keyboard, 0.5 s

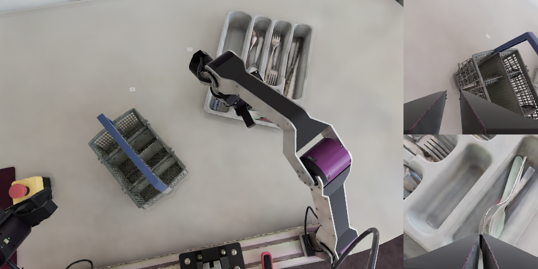R 127 686 275, 43 89 12, 39 -7 -92, 3. L -321 541 23, 5 76 65, 88 -34 33, 15. Camera 762, 0 96 26, 100 0 0

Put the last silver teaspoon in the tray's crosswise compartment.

R> d11 f10 w3 e2 l3 x3
